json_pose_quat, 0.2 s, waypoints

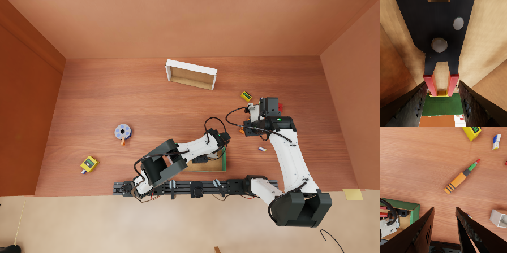R 260 -247 131, 25 6 -97, 12 -99 -3, 39. L 155 10 20, -6 34 -94, -100 -6 5, 56. Camera 39 25 878, 30 0 -95, -1 -100 0
{"right": {"position": [0.260, -0.247, 0.131], "rotation": [0.021, -0.990, -0.056, -0.127], "gripper": 0.039}, "left": {"position": [0.155, 0.010, 0.020], "rotation": [0.102, -0.712, 0.680, 0.142], "gripper": 0.056}}

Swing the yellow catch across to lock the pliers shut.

{"right": {"position": [0.281, -0.265, 0.130], "rotation": [0.015, -0.993, 0.028, -0.112], "gripper": 0.040}, "left": {"position": [0.157, 0.009, 0.048], "rotation": [0.105, -0.708, 0.685, 0.136]}}
